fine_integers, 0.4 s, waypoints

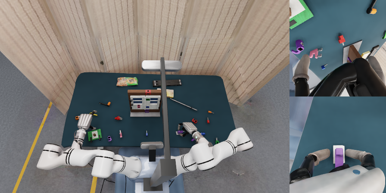R 273 -237 37, -7 49 -87, 99 16 0, 30, tips 14 94 121, 4 122 151, -8 78 94, -25 82 77, -43 76 77. L 327 393 165, 31 -58 -76, 91 -5 41, 100, tips 29 68 141, 40 161 142, 34 75 79, 51 74 70, 61 80 51. Camera -129 49 1255, 51 -2 -86, -2 -100 0
27288,-23673,3708,-17594,-20618,-4722,3022,1385,9354,12147,448,12245,15062,-802,7757,9400,-2470,8157,7745,-4318,7563,7714,32664,39275,16519,18785,15552,-1800,10000,2861,6793,14087,4009,16063,14235,3415,7542,7862,5092,7425,6977,6086,8044,5115

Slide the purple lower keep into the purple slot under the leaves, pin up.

27250,-23352,2833,-17637,-20579,-4739,2844,1381,9322,12212,448,12322,15080,-802,7757,9400,-2470,8157,7745,-4317,7563,7713,32664,39275,16519,18785,15552,-1800,10000,2861,6793,14087,4009,16063,14235,3415,7542,7862,5092,7425,6977,6086,8045,5115
